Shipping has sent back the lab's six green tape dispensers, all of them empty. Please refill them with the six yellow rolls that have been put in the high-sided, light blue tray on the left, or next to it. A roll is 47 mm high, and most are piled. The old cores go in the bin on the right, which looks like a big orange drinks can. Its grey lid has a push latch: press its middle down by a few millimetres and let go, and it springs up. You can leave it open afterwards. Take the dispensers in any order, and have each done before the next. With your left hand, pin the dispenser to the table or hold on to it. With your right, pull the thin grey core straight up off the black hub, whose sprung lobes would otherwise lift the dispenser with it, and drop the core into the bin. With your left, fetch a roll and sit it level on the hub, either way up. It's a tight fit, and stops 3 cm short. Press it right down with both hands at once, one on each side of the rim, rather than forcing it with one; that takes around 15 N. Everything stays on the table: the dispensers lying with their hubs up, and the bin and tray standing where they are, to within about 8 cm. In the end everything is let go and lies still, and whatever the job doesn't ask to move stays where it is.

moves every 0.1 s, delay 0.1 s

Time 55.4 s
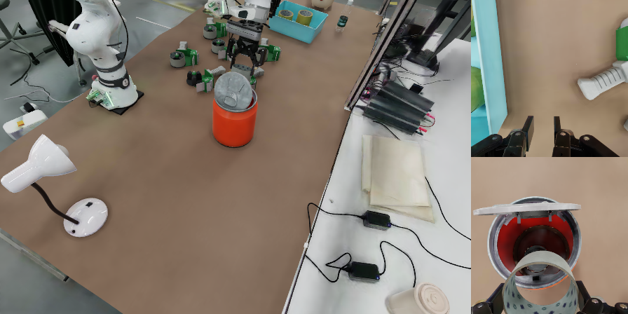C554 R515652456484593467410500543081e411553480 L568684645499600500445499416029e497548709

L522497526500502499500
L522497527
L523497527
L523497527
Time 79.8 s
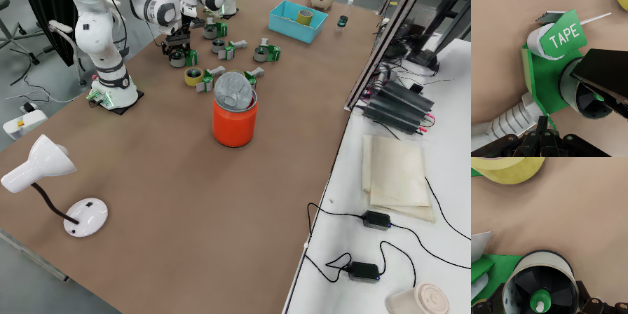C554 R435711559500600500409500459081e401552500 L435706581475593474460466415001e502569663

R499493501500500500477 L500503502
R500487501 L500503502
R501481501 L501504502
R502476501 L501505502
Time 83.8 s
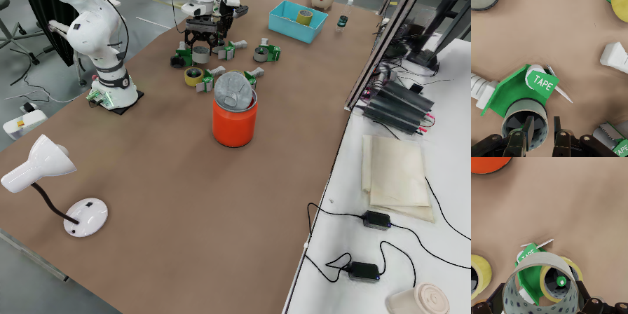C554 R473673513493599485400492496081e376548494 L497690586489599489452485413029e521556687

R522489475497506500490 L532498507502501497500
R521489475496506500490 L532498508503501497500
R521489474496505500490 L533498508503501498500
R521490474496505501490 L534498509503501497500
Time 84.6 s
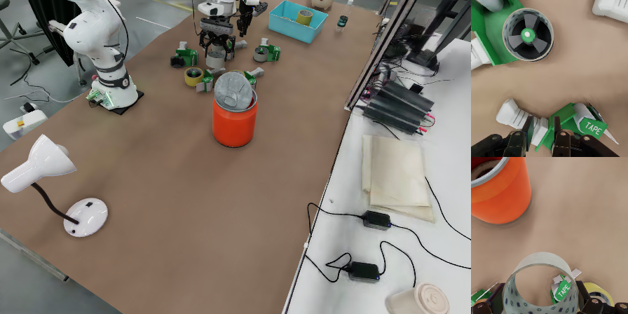C554 R490664492490597479401493514081e389548490 L524689594497600497449495414029e521554693

R521490475496506500490 L531498514
R521489474497506500490 L530498515501501498500
R522489473496505500490 L530499517
R522489473496505500490 L529499518501501499500
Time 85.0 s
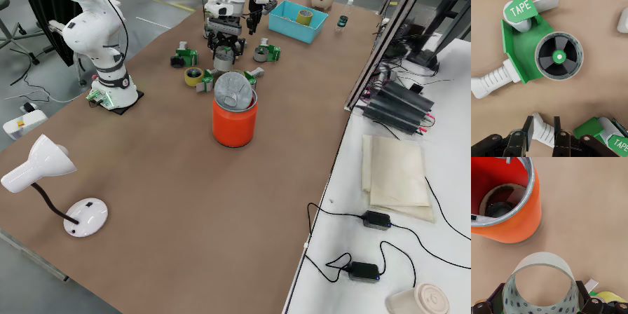C554 R499660481488596475403494522081e396549486 L537688600499600499448498415029e520553696

R522491474496506500490 L529499519
R522491474497506500490 L528498520
R521492473496506500490 L527498520500501499500
R521492473496506500490 L527499521
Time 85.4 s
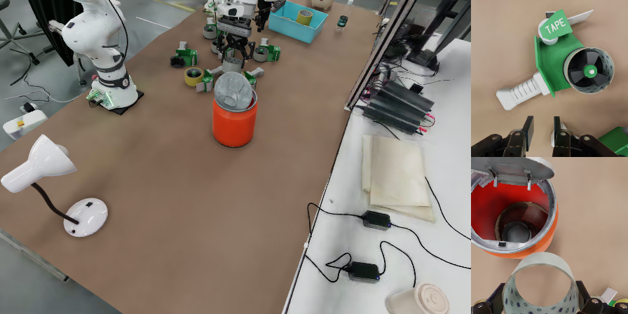C554 R508656471487595472405496530081e403550483 L550687608499600500447500415029e517552698

R521493475496505500490 L525499521
R520494476497505500490 L526499523500501500500
R517495479497505500490 L525498524
R515495481497504500490 L524499524
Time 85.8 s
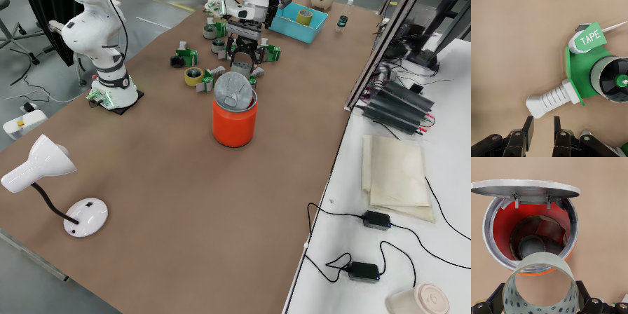C554 R516654461485594469407498537081e411553479 L561687617500600500446500416029e514550700

R513496484497503500490 L523499525500501500500
R511496486498503500490 L523498525
R508497488498503500490 L522498526
R507498490498503500490 L521498527500501500500
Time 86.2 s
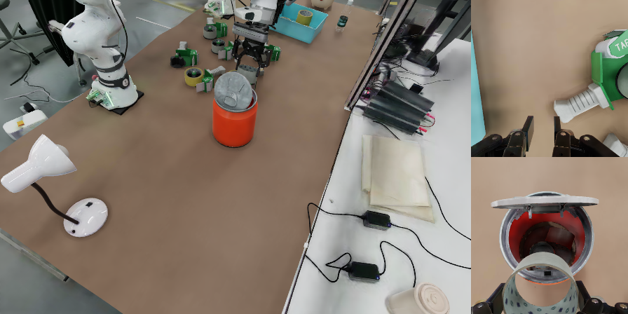C554 R521653455484593467409499541081e416555476 L570686628500600500445500416029e511550702

R504499495 L520499528
R502499497 L520499528
R500498498 L519499528499501500500
R499498498 L519499528
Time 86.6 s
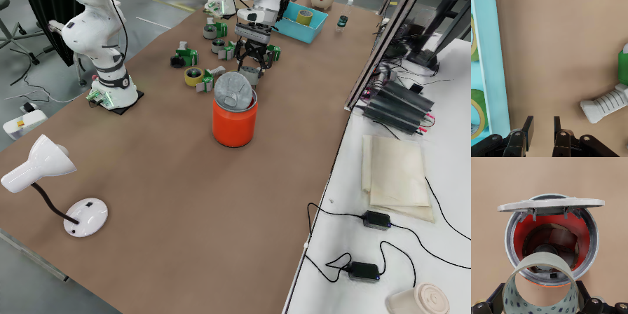C554 R523653453484593467410499543081e418556476 L579685639499600500444500417029e508549703

R499498498 L518499529500501499500
R499498498 L518500530
R500499498 L517500530
L517501531500501500500
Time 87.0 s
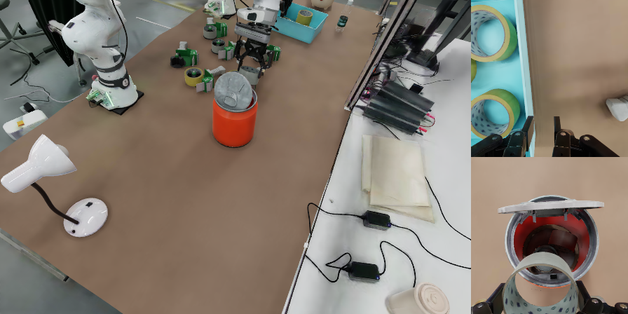C554 R522652453483593466410500543081e417556476 L586685651500600500443500418029e507549704

L515503531
L515505531
L514506531500501499500
L514507530
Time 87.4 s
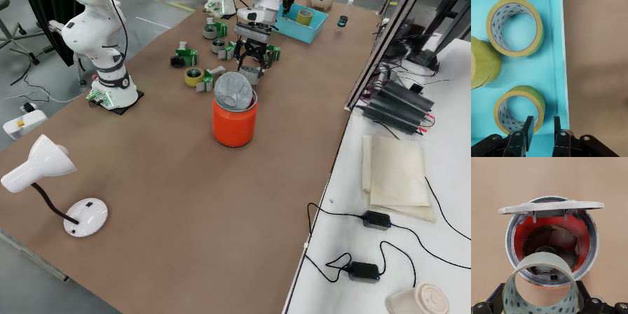C554 R522652453483593466410500543081e417556476 L593686664499600500442500418029e509549706

L512509528
L511509525500501500500
L507506515
L507504512
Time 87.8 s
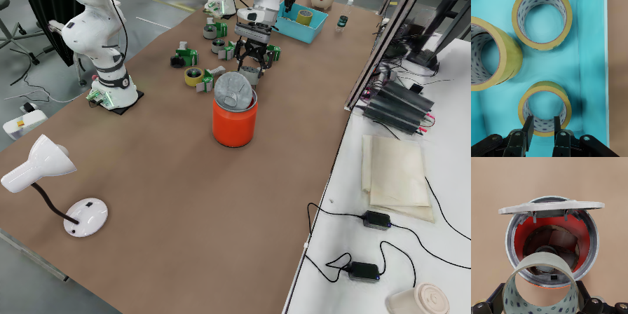C554 R522652453483593466410500543081e417556476 L597689675499600500442500419029e512549708

L506504513
L507505515
L506505511
L504503508
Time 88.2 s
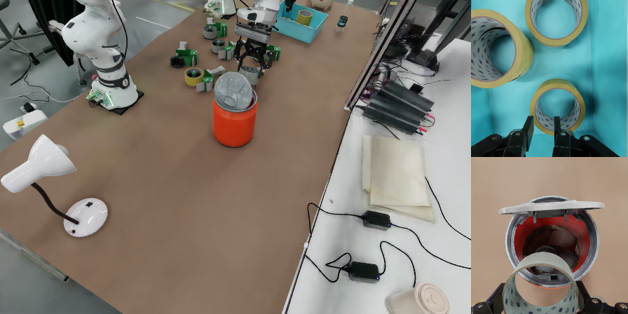C554 R522652453483593466410500543081e417556476 L599691680499600500441500419029e514549709

L504502508
L504503508
L504503507
L504503507
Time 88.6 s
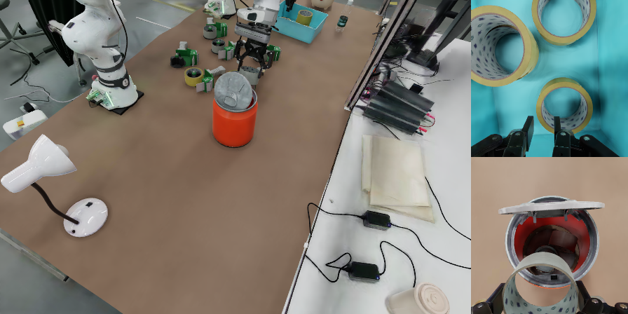C554 R522652453483593466410500543081e418556476 L600691683499600500441500419029e515549710

L504502507500501499500
L503502504
L501502502
hold
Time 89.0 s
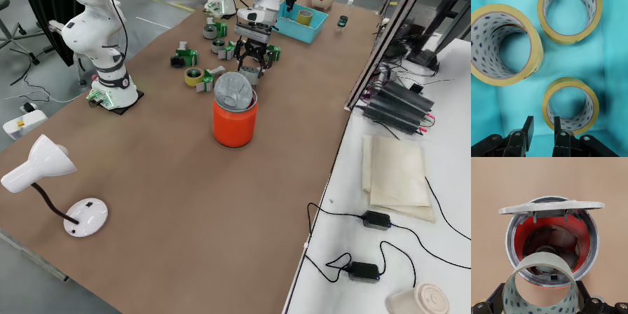C554 R522652453483593466410500543081e418556476 L601692685500600500441500419029e515549710

hold
hold
hold
hold
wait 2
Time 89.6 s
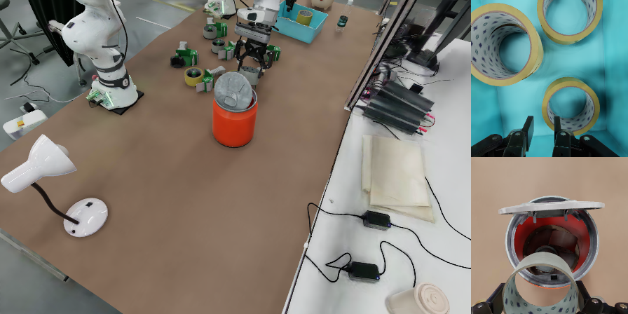C554 R522652453483593466410500543081e417556476 L601692685500600500441500420029e516549711

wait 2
R496502492 L500509501
R492503484 L500518502
R488506476 L500528502
R488507475 L500529503
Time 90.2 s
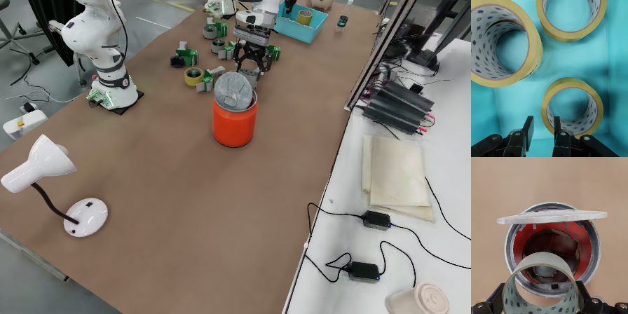C554 R520653448483592466410499544081e417556475 L601697685500600500441500420029e520550712

R489511480 L500526502
R492514484 L501522501
R494513490 L502516500
R496510493 L502512499
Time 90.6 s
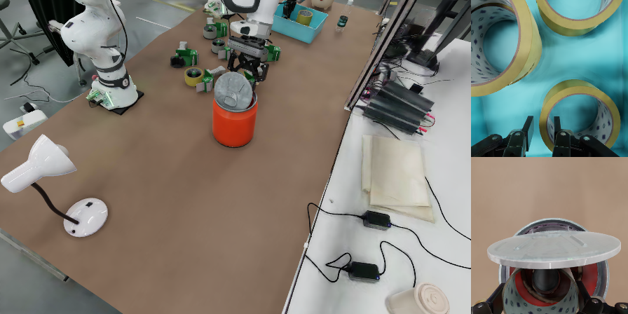C554 R517658440483593466410499544081e415555474 L600708686500600500441500420029e530554715

R498504497 L501505500
hold
R500500500500499499514 L501499500500500500472
R500500500500499499507 L501499500500500500472
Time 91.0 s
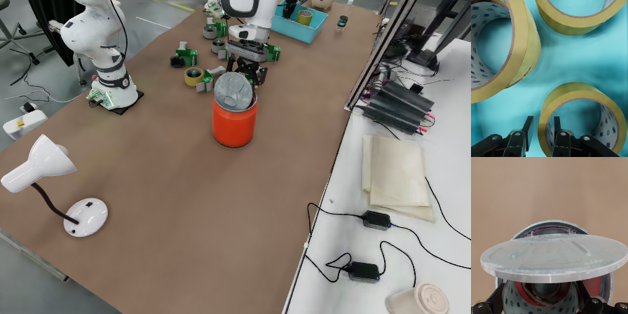C554 R516660439483593466410500543081e414555473 L601710686500600500441500420027e534555716

R498500500500500500507 L501499500500500500475
R499500500 L500500500500500500485
R503495507 L500488500500500500491
R507490514 L500476500500500500493
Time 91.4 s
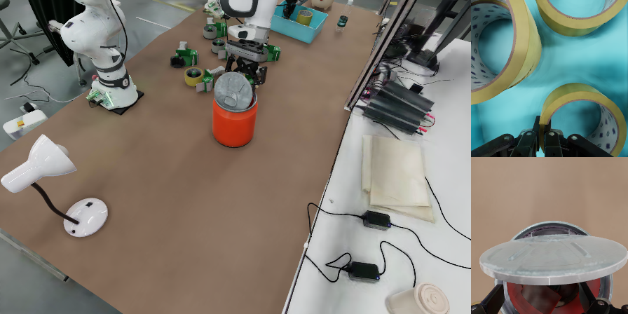C554 R516660439484593466410500543088e414555474 L601710686500600500441500419008e532554715

R508487518 L499464500500500501493
R507488516 L497464500500500501493
R507490513 L498468500
R505492510 L499471500
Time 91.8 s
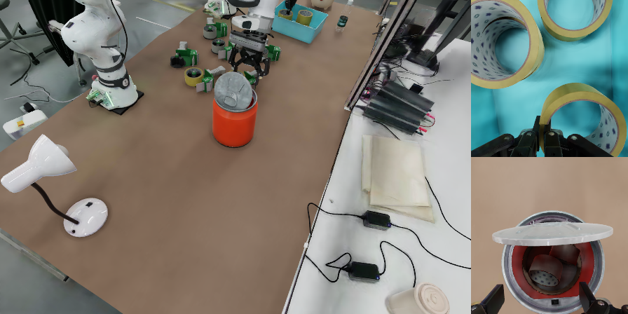C554 R519655445484593466410500543088e415555475 L601696686500600500441500419008e520550712

R503495508 L499475500
R502498505 L500479499
R502498504 L500484500
R502498504 L500488500
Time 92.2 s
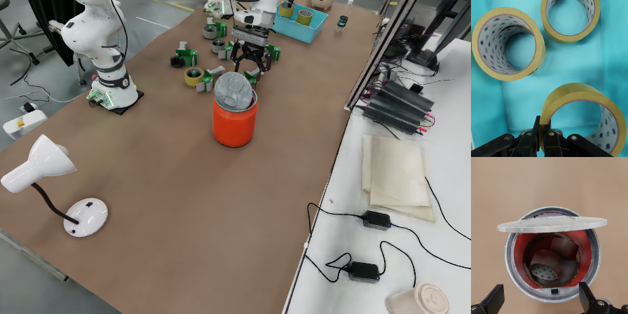C554 R520652448484593466410500543088e415555475 L601686686500600500441500419008e510548709

R501499503 L499492500
R501500502 L499493500
L500493500
L500492500
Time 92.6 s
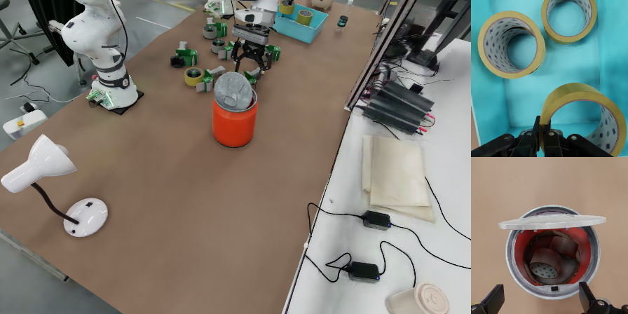C554 R521652449484593466410500543088e415555476 L601683686500600500441500419008e507548709

L500492500
L500492500
L500493500
L500496500
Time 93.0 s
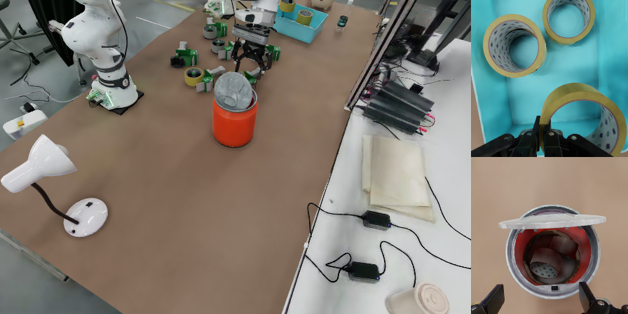C554 R521652449484593466410500543088e416555475 L601680686500600500441500419008e505548708

L500499500
hold
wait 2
R493503507502497501500 L496500490
R485506514504495503500 L493500480500499500493
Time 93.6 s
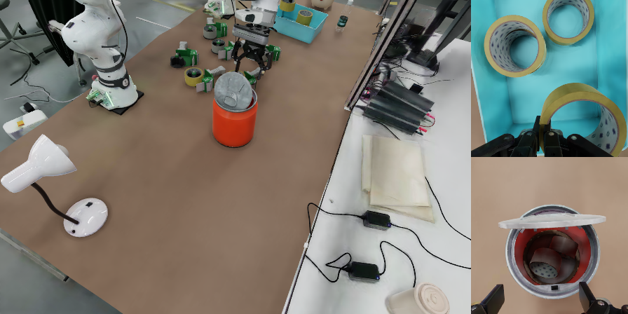C554 R520652449483593466409499542088e415555476 L601679685500600500441500419008e504548708

R478508521505493504491 L489499470500497500493
R477508522505492504491 L489498469500497500493
R476510523506492504460 L488498469500497500493
R476510522506493504460 L488498469500497500493
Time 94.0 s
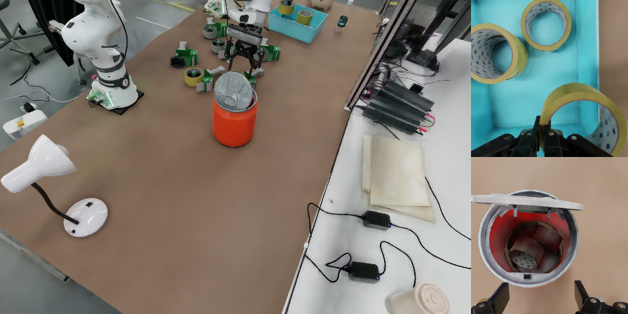C554 R512655458480594472406490532078e411553478 L596679673500600499443499418008e503548707

R476509522506493504460 L488499469500497500493
R477509522506492504460 L488499470501497500493
R477509522506492503460 L488500470501497500493
R477510522506492503460 L488500469500497500493
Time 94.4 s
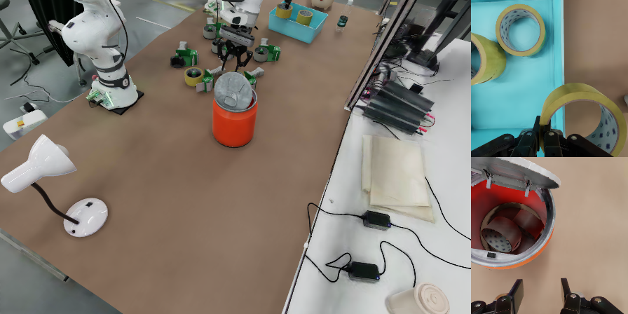C554 R502659468477595478404481520044e406551481 L591679660500600500447500415008e502548705

R476510522506492503460 L487501470500497500493
R476510522507492503470 L486501470500497500493
R476509522507492503479 L485502470500497500493
R476509522506492503488 L486502471500496499493
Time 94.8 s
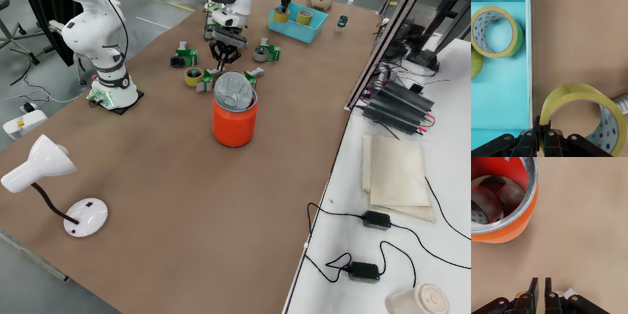C554 R493663478474595484403475507007e400550484 L584679647499600499450499413008e502548704

R477509523506492502500 L485502471501496499493
R477510522507493502500 L485502471501497500493
R476510521507493502500 L484502471500497500493
R476510522507492503500 L484502473500497500493
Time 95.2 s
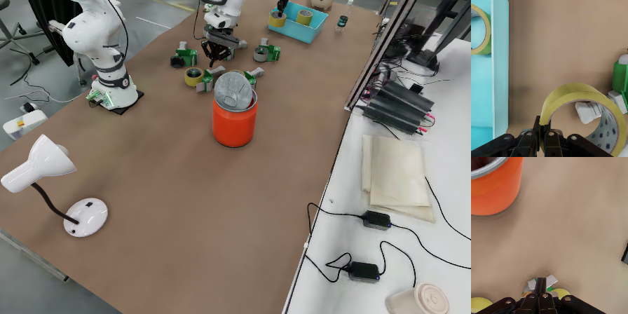C554 R483667488471595491405470493000e395548486 L577680635500600500455500411008e504549703

R477510523507492502500 L482502473500497499493
R477509522507492502500 L482502472501497499493
R477509521507492502500 L482502473500497500493
R476510522507493502500 L481502473500496500493
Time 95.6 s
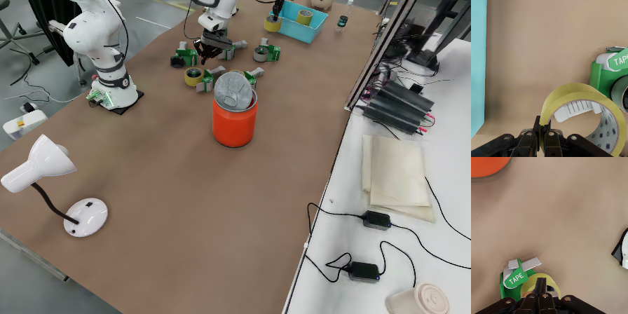C554 R473671498468595497408468478000e391548488 L569680624500600500459500409008e507549701

R477510522507493501500 L480502474500496500493
R477510522507492501500 L479502474501497499493
R477509522507492501500 L479502475500497500493
R477510522507493501500 L479502476500497500493
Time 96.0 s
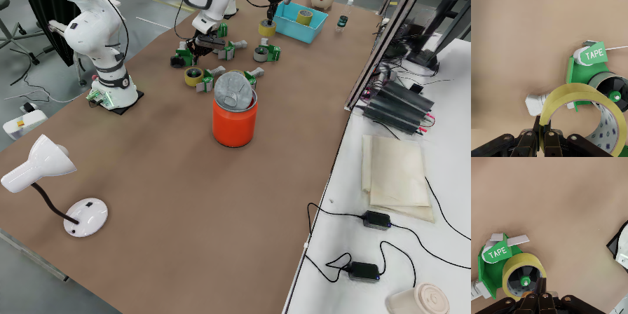C554 R464675508465593503413468464000e387548490 L560681613500600500463500407008e512550700

R477510521507493501500 L477502477500497500493
R477510522507493501500 L476502476501496499493
R477510522508493500500 L476501477500496500493
R477510521508493500500 L476502478500497500493
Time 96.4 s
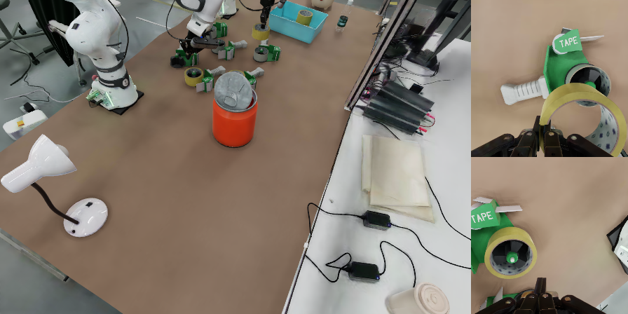C554 R454679518461592509418470451000e384547491 L550682603500600500468500405008e516552698

R476510521507493500500 L475502480500497500493
R478510522507493500500 L474502480500497499493
R479510520507493500500 L474501480500496499493
R480509517507494500500 L475502481500496499493
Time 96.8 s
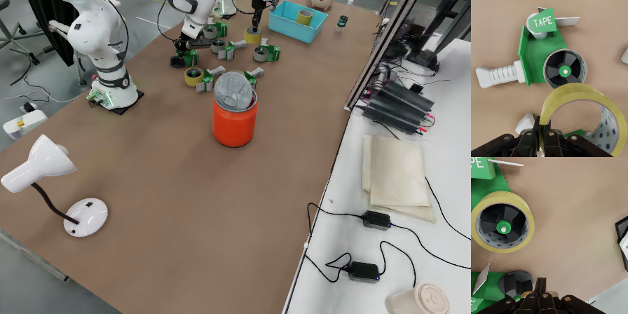C554 R444683527459590515425476439000e382547492 L538683595500600500472499404008e520553694

R483507515506495500500 L473502481500497500493
R485507514505496500500 L473502482500497500493
R487507512504496499500 L473502484501496500493
R489506511504496499500 L472502484500496499493
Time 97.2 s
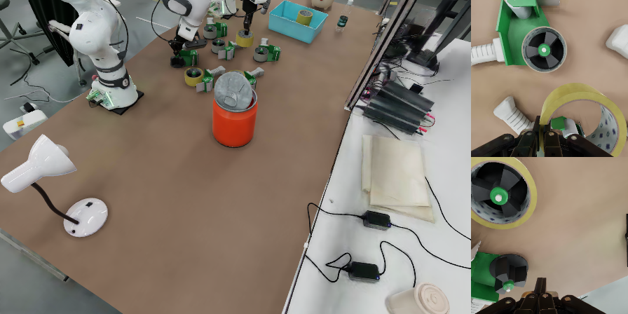C554 R437685534457588519430481431000e381547492 L526684587499600500477500403008e522556690

R492505508503497499500 L471502484500497499493
R493504505503498500500 L471501485500497499493
R497503502 L471502486500497500493
R499502500 L471502486500497500493
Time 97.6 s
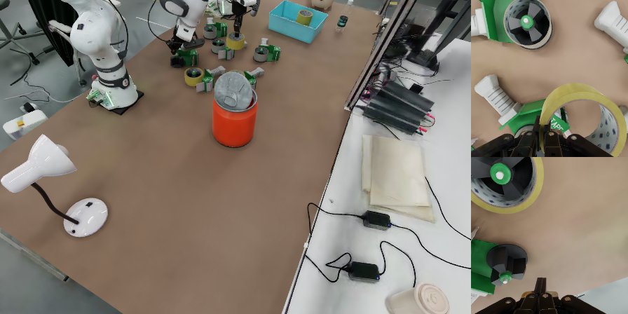C554 R434687538456587522433484428000e380547493 L513684581500600500482500402008e522558684

L470502488500496500493
L470501488500496499493
L470501489500497499493
L470502489500497500493
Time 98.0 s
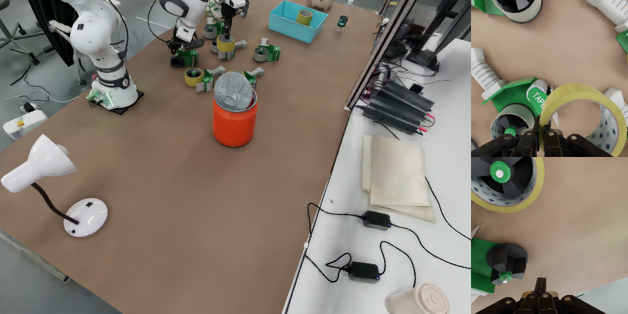C554 R434687538456587522433484428000e381547493 L499685577500600500487500401008e521560679

L469502490500497500493
L470502491499497499493
L468502492499497499493
L468502492500497500493
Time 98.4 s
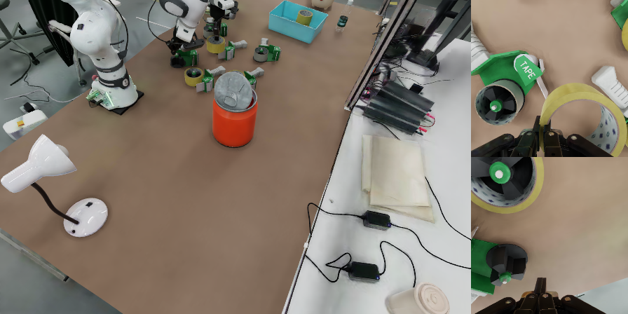C554 R434687538456587522433484428000e381547493 L486686574500600500491500400008e518563674

L469502492500496500493
L469502493500496499493
L468502495500497499493
L467502495500497500493
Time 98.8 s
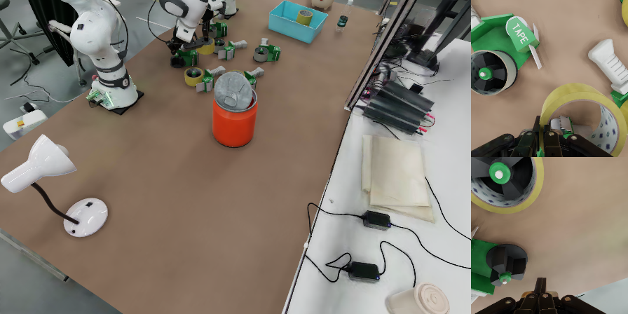C554 R434687538456587522433484428000e381547493 L472687572500600500496500400008e515565669

L469502494
L469502495499497499493
L468502497499496499493
L468503497
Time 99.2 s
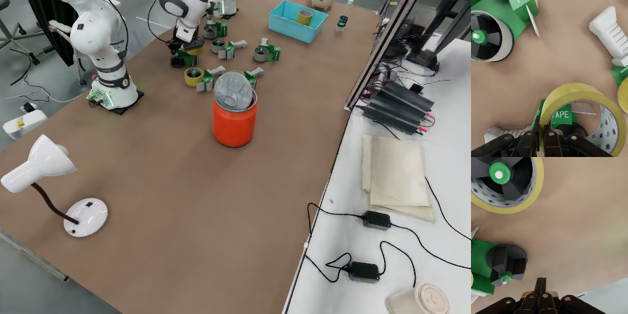C554 R434687538456587522433484428000e381547493 L457688571500600500500500400008e510568665

L471503497500498500493
L475503496500497500493
L485501497
L488500498
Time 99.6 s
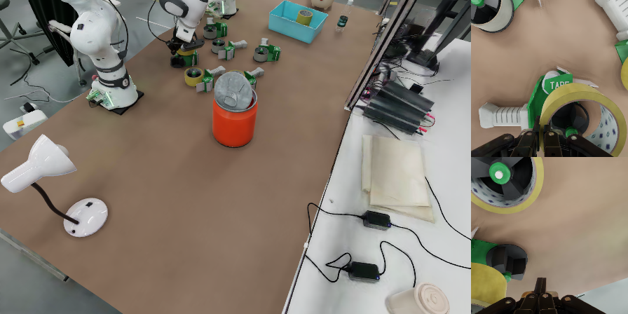C554 R434687538456587522433484428000e380547493 L446689571500600500503500400008e506570661

L488500498500498500493
L486501498
L488501498
L492501498
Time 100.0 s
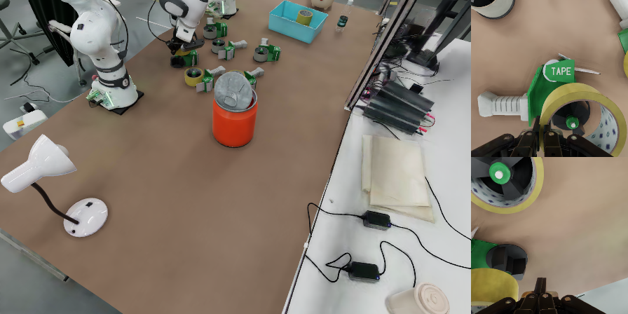C554 R434687538456587522433484428000e380547493 L440690571499600501505501400008e503572659

L493500498
L493500498499499499493
L494500498
L493501498
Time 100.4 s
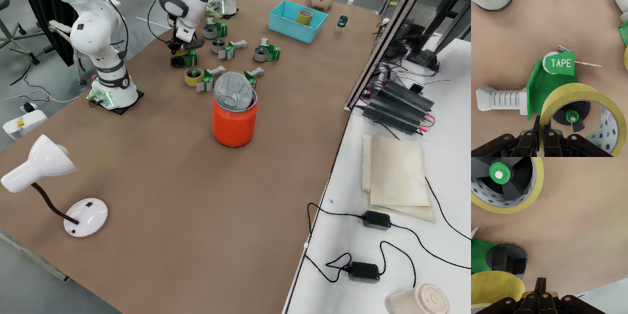C554 R434687538456587522433484428000e380547493 L437690570500600500505500400008e502573659

L494501498500499500493
L497500498
L499499498
L500499498
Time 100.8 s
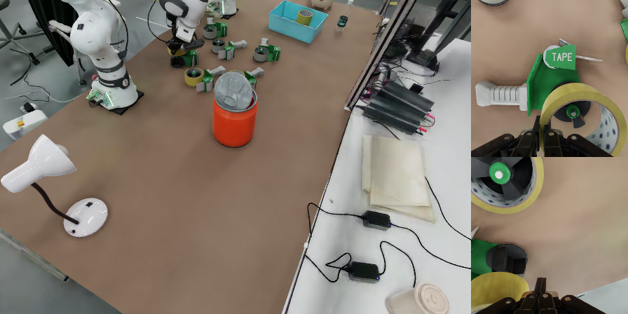C554 R434687538456587522433484428000e380547493 L435690570500600501506501400008e501574658

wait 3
L497508499
L494517500
L493522500
L497520498
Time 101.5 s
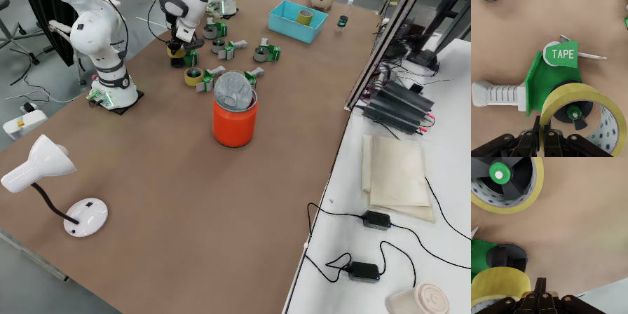C554 R434687538456587522433484428000e380547493 L434695571500600501506501400008e500575656

L500514498
L500512499
L499506499
hold
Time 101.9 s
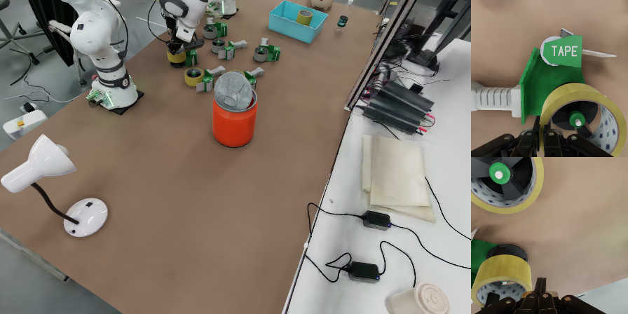C554 R434687538456587522433484428000e380547493 L433701570500600500506500400008e500578654

L499499500500500500517
L500500500500500500517
L500492500500500500516
L500485500500500500506
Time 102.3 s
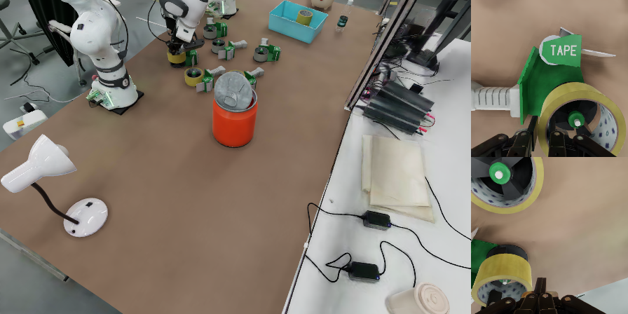C554 R434687538456587522433484428000e381547493 L433701570500600500506500400021e499578654

R499504508 L500478500496500500500
R498507517 L500479500493500500500
R498510524 L501489501492500500476
R498510524 L502497500492500500476
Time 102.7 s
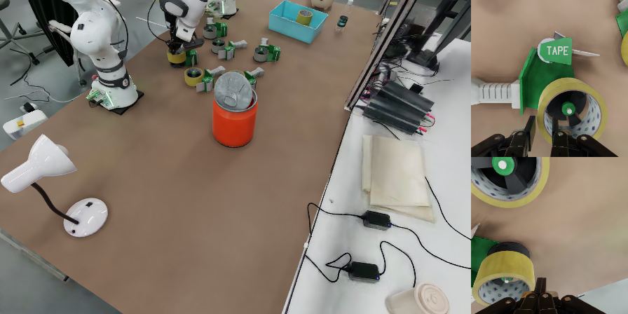C554 R433689542456587521433484428000e383548493 L433693569501600493506493400023e499573658

R499508518 L501501499496500500480
R500506515 L501501501499500500490
R501506508 L501503500
R500508504 L500507501
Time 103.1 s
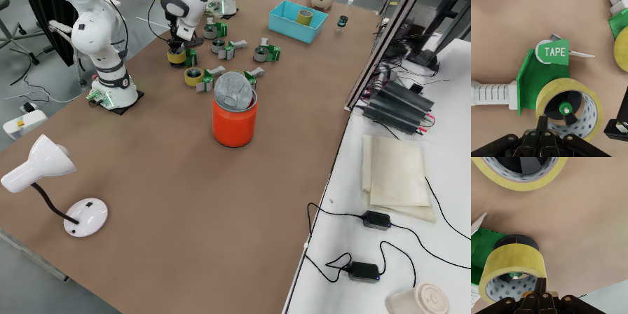C554 R432692548456587521433484428000e388548494 L433693569501599488506488401000e499571660

R500511501 L500511501
R500512501 L500512499
R501513501 L500512499
R501514501 L500514500
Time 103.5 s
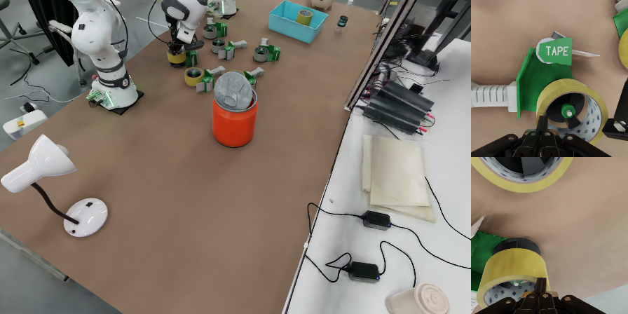C554 R432695549456587522433484428000e392549495 L433696569501599488506488401000e499573658

R501511501 L500512500
R500508501 L500508499
R500506501 L501507499
R500508501 L501509500
